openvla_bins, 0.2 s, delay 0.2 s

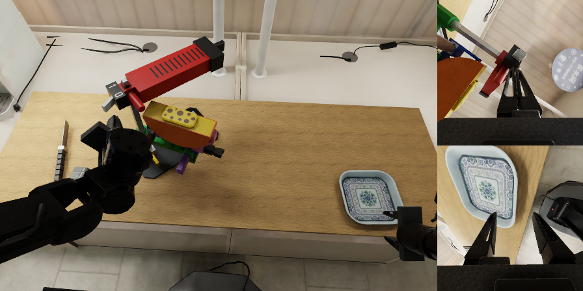R 398 189 683, -1 7 100, 0 100 -7, 48. L -202 -48 563, -28 -65 71, -55 -50 -67, 0. Camera 774, 0 -53 -85

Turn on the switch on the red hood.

128 128 128 128 128 128 137 127 125 131 129 128 128 0
